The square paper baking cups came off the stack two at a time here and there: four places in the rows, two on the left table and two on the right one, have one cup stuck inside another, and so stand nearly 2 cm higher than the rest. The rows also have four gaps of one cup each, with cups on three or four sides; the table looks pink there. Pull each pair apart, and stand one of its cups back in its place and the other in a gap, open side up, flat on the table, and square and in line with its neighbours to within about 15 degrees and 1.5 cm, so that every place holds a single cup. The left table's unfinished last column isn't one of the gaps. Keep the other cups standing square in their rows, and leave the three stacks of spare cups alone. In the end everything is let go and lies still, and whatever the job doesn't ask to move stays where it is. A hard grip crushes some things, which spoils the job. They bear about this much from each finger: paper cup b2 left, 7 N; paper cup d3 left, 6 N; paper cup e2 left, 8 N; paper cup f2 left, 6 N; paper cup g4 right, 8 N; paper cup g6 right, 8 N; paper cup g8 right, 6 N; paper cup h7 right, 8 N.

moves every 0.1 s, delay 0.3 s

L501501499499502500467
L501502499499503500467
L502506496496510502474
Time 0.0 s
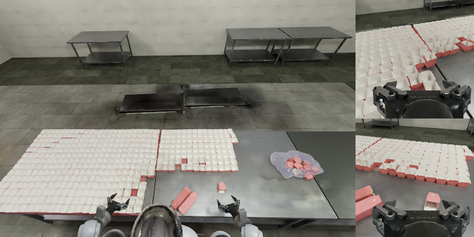C546 R574789337481558579597499524102e564747192 L405785340522558578596502471102e398737192

L505510494493516503492e448472515
L504512493491519504500e438465523
L505516491490521505500
L505515492491522506500
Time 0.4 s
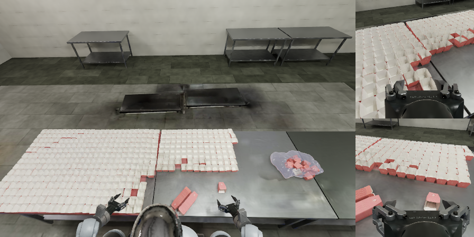C546 R574789337481558579597499524102e564747192 L407786338532563571591502458069e389733196

L504514492492521507500
L504514492492521507500e457470539
L505514492493522508500e460469543
L505514491493522508500
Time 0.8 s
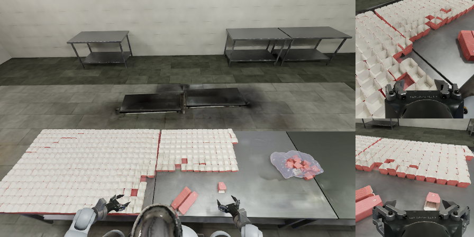C546 R574789337481558579597499524102e564747192 L410792334545574550573502432069e368721209

L506514491493521508500
L505514493495521509500
L506514492495522510500
L507514490495522510500
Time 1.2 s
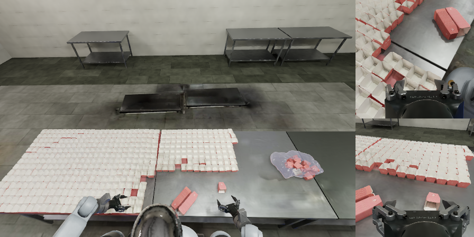C546 R574789337481558579597499524102e564747192 L412797330548583528548501412069e354711227

L507514491496522509500
L507513491497520509500
L506512492498518509500
L505507493499512505500
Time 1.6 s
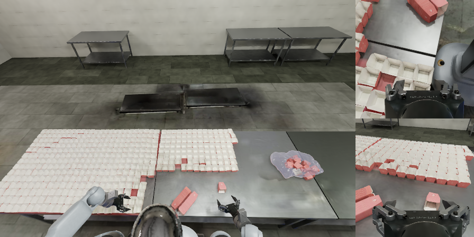C546 R574789337481558579597499524102e564747192 L415803327542591508518501402069e347704244

L504504495499506502500
L501502498
hold
hold
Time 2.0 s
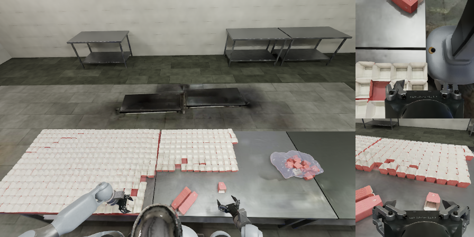C546 R574789337481558579597499524102e564747192 L416806325535594500500500400069e345701255

hold
L501503500
L502505501
L507516503
L511525504
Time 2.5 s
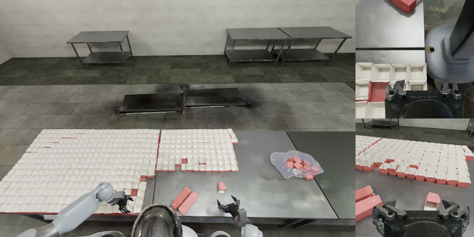C546 R574789337481558579597499524102e564747192 L417807325534594500499500400069e345700258

L512530500
L511530499
L507520498
L503511499
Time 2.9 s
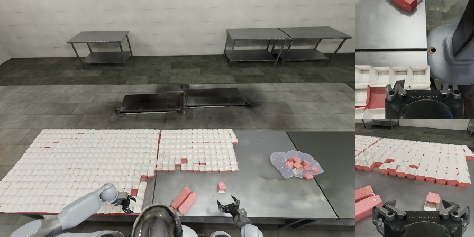C546 R574789337481558579597499524102e564747192 L421815327534594501500501400069e345698267

L502504501500501500480
L501501500500501500480
L500500500500500500485
L500500500500500500495
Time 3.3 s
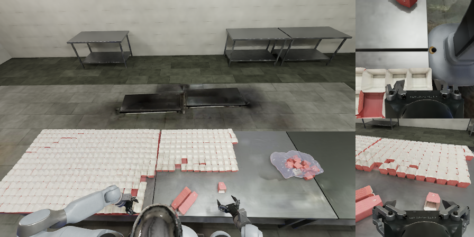C546 R574789337481558579597499524102e564747192 L423820326534594500499500400065e346696275

hold
hold
R496501501500499500465 L500496500
R492501503500499500465 L500492500
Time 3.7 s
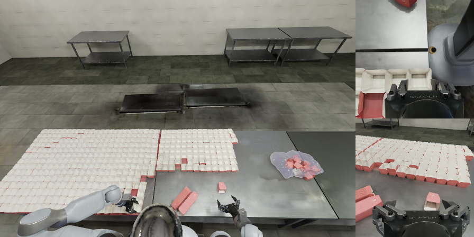C546 R574789337481558579597499524102e564747192 L423820326534594500499500400051e346696275

R475504508500496500474 L500476501
R460505513500493500492e524499509 L501461502
R447506517501491501500e530502515 L509454510502498499500
R442508517500489500500 L514455515502495499500
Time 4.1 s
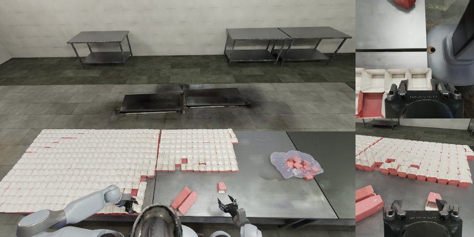C546 R571790339480559579597498526069e567747193 L422817325533594498499499400051e346697272

R440508518500489501500 L526468527501490499500
R441506519501490501500 L535482537501487500500
R442507519501490501500 L537493542501486501500
R442508518500490500500e519523540 L536498543501484501500
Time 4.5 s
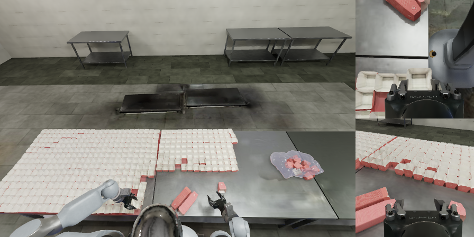C546 R550793346470558575592499538068e575751200 L428801331535594502508499400051e346696271

R443508519500490500500e517523544 L536501543500483501500
R441509518500489501500 L533501544500484502500
R443509519500490500500 L534502544500484502500
R444509519500491500500 L536501545501483501500
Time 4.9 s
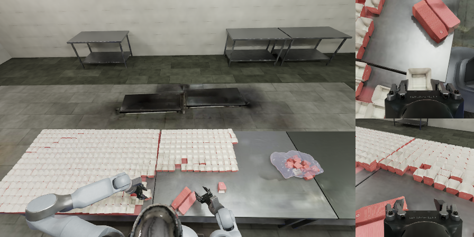C546 R527797354460558571587499550068e583760216 L446798348534594511531499405051e353688295

R445511516500489499500e531504572 L538500546501484500500
R444512516500489499500 L538500545501484500500e545489548
R449510517501490499500 L536499544501484500500e549483544
R452509516501491499500 L530499542501486501500
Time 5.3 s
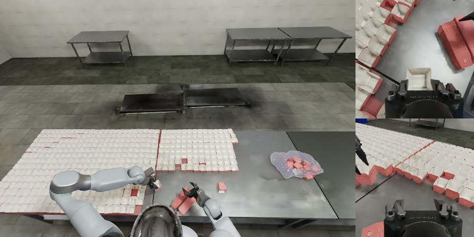C546 R504800362450557565579500561068e591765239 L461799364529594518553499415051e369681318

R468507511500495500500e498502541 L518500529501490501500
R483503507e502498527 L512499517501495500500e524486513
R495503502 L504499507e515485506
R498501501 L500498504
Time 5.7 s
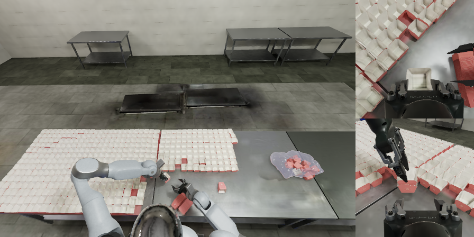C546 R486803368443557559572499569068e593768259 L475799378525594524569500427051e384677331

L499500502
hold
hold
hold
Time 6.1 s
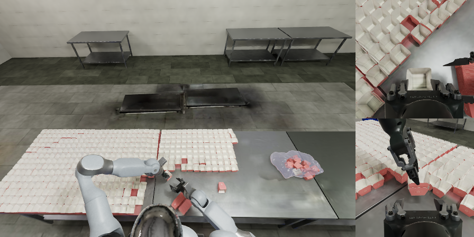C546 R485803369443557559572499570068e594768264 L476799380525594524570500428051e388675334

hold
R499501501500499500500
R497501502
R490500509
R482500515e494501529
R479499518e493499535
R482500519
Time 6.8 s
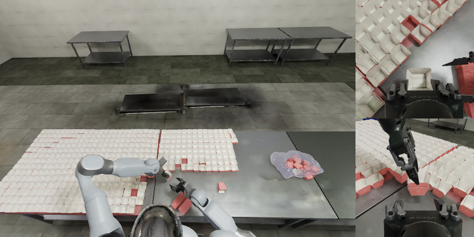C546 R484804370443558559571499570068e593768267 L476799380525594524570500428051e388675334

R486500513
R492500507e501495519
R498500502500500500481e509489517
R501500501500499499481
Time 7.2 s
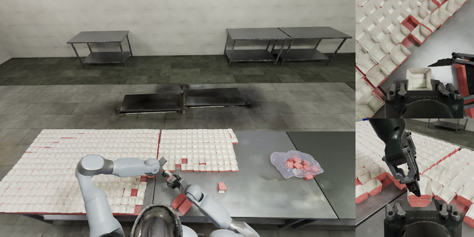C546 R476803377443557559571499570068e591768277 L476799380525594524570500428051e388675334

R500500500500499499486
hold
hold
hold
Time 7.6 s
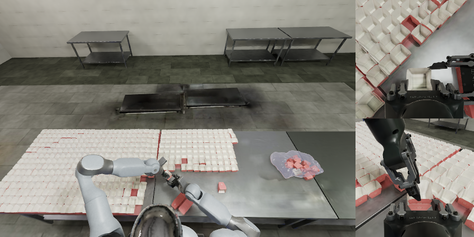C546 R476803378443558558571499570051e592766281 L476799380525594524570500428051e388675334

R500500499 L500498499
L500496499
R500502499 L500489500e510477499
R501503499e511487513 L501482500e513469497
R502508500e512485516 L501478501
R502511501 L499480500
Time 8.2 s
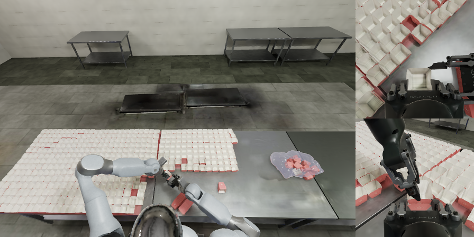C546 R475803378442557558570499571051e593765282 L475798380524594523570499429051e389672333

R503510503500502500500 L496487495500501501500e506477493
R504506505500504500500 L494492492500503500500e508475492
R508503512500509500500e499498507 L479498476500509501500
R511501519500514500500e495501508 L465500464500514501500
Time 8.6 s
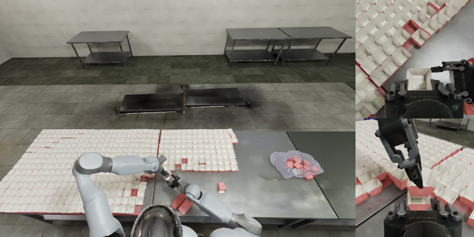C546 R476807377443557559571499570051e595763285 L476790380525594524570500428051e390663330

R514500523500517499500 L459501452499517500500
R514499524500519500500 L457501447499519500500e471481460
R514500524500520501500 L456502445499519500500e476478458
R515501524499520501500e479511507 L455501446499519501500
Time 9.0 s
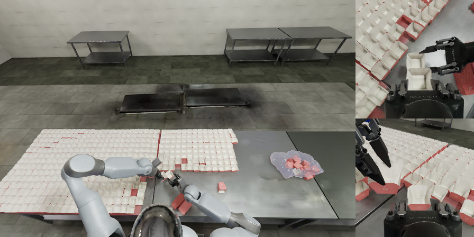C546 R481807384455558568583498556051e592764286 L464789369529594520555501417051e383657321

R515501524499520501500e479507513 L455510446499518500500
R515498527501519500500 L457517447499518500500
R513501524500519500500 L457529446498518500500
R515504524499519500500 L458535449499518500500
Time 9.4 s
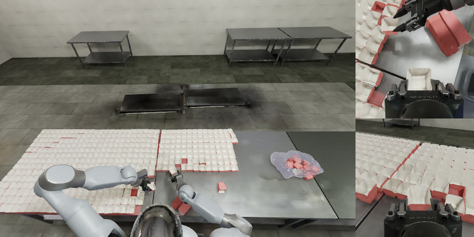C546 R488807394476558578595498530051e582771286 L444790349533594512529502404051e371653306

R512508519499515501500e478504512 L465537458499514500500e485517490
R510511515500512501500e487499514 L474534469499510500500e487520497
R506508509500507499500 L486523485500505500500
R501506503 L494513495
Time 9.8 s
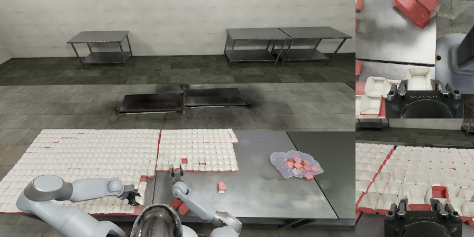C546 R493808403496558582600499505051e572774290 L427804329534594502503501400051e364655297

R501502501 L500504501
Re504497504 L500501502
Re504497504 L500500503
R502499501 L500500502
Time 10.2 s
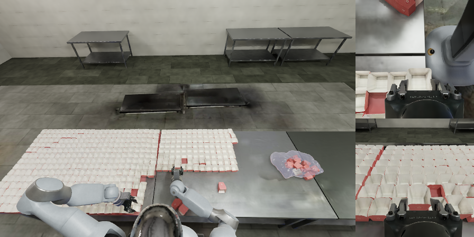C546 R495811405501558582600498500051e569774293 L423810325534594500499500400051e362660297

R501500501
hold
hold
hold
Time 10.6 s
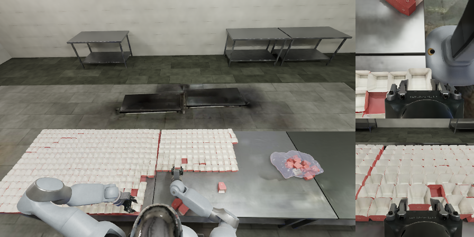C546 R495810405501558582600499500051e570773294 L423810325534594500499500400051e362660298

hold
R500502502 L501501501
R499504504 L501503501
R499510506 L500510501
R498515506e501497505 L500516501
R500521503e501498503 L499521500
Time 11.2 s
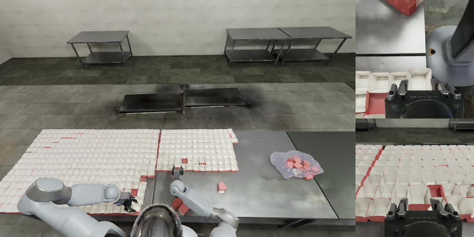C546 R495811406502558582600498499051e570773294 L424811325534594500499501400051e361662298

R500523501 L499522500
R501520500 L498519500
R500517499 L499515501
R499509499500500500510 L499509501500500500511
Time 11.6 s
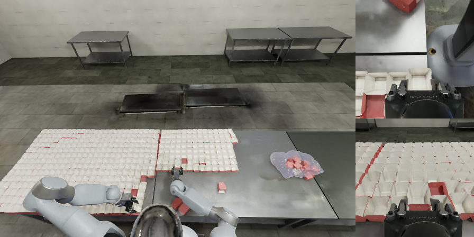C546 R495818408501557582600499499051e569773295 L424818325534594500499501400051e361666302

R500505499500500500510 L499504500500500500511e497506498
R499502499500500500508 L499501501500500500508e497503497
hold
hold
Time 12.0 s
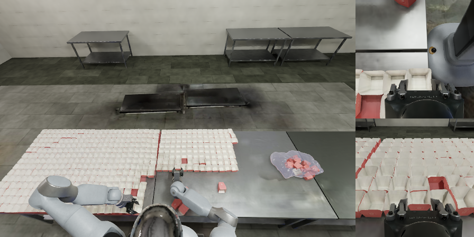C546 R495822408502558582600499499058e569773295 L424822326534594501499501400059e361670304

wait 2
R499497500 L500497500
R500494500 L500493500
R500481500 L501480500
R500470500 L501468498
